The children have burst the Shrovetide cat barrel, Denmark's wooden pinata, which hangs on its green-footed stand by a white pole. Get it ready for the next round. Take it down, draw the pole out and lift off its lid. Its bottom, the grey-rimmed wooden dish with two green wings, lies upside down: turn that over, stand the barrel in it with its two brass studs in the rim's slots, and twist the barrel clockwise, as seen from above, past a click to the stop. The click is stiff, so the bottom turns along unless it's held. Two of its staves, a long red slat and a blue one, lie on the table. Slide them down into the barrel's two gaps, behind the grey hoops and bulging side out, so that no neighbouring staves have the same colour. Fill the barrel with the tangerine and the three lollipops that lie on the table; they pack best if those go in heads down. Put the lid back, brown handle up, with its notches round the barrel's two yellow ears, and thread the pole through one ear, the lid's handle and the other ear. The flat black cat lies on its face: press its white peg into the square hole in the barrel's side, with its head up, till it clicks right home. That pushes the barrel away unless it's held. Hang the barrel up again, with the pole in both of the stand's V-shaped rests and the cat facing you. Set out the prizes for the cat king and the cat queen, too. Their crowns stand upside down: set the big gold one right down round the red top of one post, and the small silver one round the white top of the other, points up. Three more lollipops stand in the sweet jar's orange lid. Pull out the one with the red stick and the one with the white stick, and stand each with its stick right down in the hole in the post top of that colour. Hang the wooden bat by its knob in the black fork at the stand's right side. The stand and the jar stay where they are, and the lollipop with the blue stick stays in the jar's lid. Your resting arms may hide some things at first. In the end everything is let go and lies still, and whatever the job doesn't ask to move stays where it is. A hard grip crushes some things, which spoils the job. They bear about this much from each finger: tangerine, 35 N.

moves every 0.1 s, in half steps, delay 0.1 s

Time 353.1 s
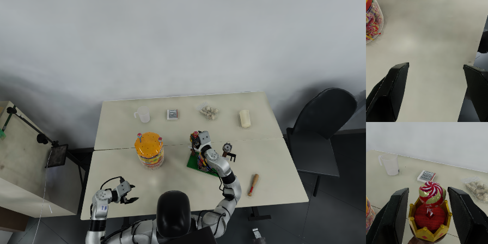C555 R515724389458519589590500543038e558734317 L444758323570564532542499409056e416733263

hold
hold
R512486475
R521472451
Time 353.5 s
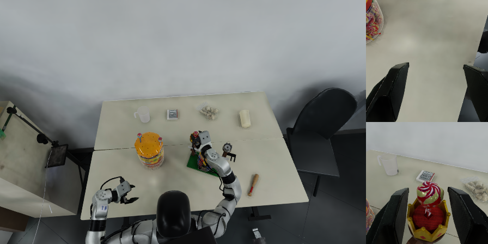C555 R517724389460519590591499541038e559734316 L444758323570564532542499409056e416733263

R513472447
R485478441
R470486434
R450494433498494502505
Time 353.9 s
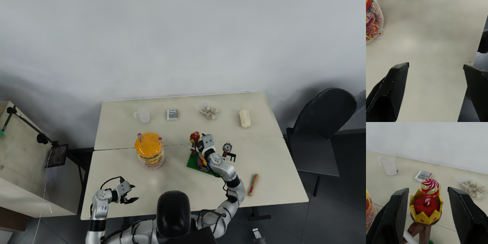C555 R518718379461518590592499540038e561733315 L444758323570564532542499409056e416733263

R434504438498492500505
R435508450498494500500
R428512458498492500500
R424514465496490500500
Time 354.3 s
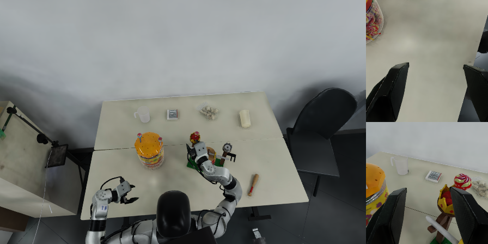C555 R507718370458517589590499543043e557735317 L444758323570564532542499409056e416733263

R431514474496492500500
R431514486496490498500
R428516498496488498500
R432514506498490498500
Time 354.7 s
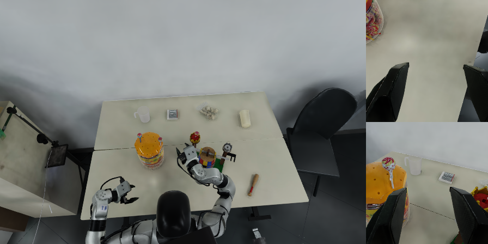C555 R493718366451518585586500550043e551735321 L444758323570564532542499409056e416733263

R463512510
R469510510498496500500
R467508510498494500500
R465506510498494500500e467508508
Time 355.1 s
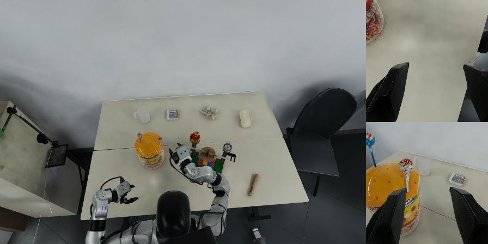C555 R486720368448518583585500553043e545736324 L444758323570564532542499409056e416733263

R471508508e470508506
R478506507500496498500
R484502507
R482506505
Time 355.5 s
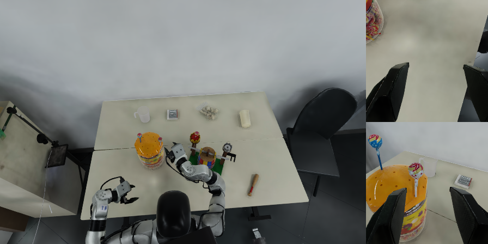C555 R482720369446518582584500555043e541736325 L444758323570564532542499409056e416733263

R480506505498496498500
R482504505
R484502503
R490504499
